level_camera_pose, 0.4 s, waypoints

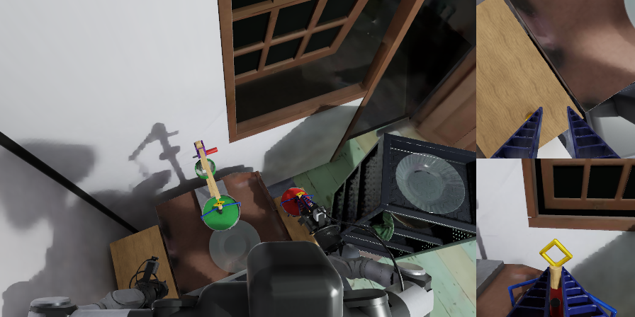R 239 1126 400, -47 -1 88, 88 0 47, 15. L -328 1225 81, 9 91 40, 98 -2 -18, 33. Camera 1342, -1 89 46, 100 1 0
R560781350453499588588500547015 L418806270509591540598498482033

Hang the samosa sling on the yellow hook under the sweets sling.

R560781350453499588588499547000 L404804257502596527600500492031
